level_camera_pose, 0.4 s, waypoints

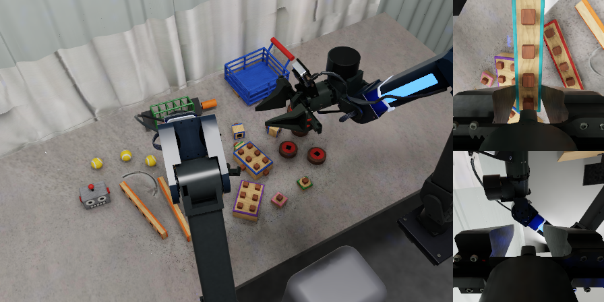R 76 704 605, -92 2 -39, 39 -11 -92, 45. L -28 922 565, 35 93 4, -91 34 24, 31. Camera 1037, 0 81 59, 100 1 0
R519676401408502461539489408045 L493731391535593504409534524031

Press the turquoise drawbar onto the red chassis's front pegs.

L487740384507600500401507487000
